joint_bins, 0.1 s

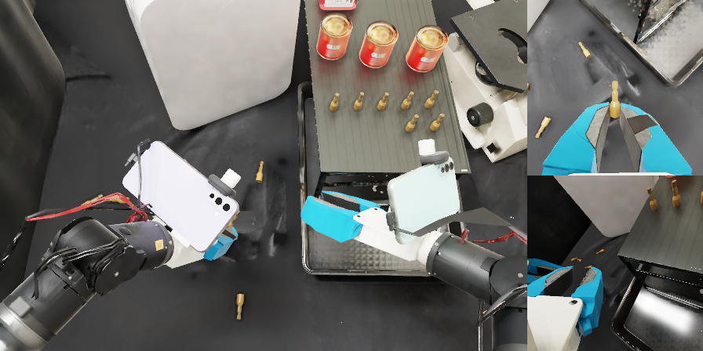R joints -16 61 -41 63 62 80, 298 -113 204, 56 64 -52, 40 -76 -51, 26. L joints -34 73 -61 -6 53 143, 272 32 144, 35 -38 -86, -68 -73 5, 11. Camera 47 -20 886, 40 -1 -92, 1 -100 2

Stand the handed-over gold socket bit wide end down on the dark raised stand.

130 129 130 131 128 126 49 123 127 131 132 121 124 0
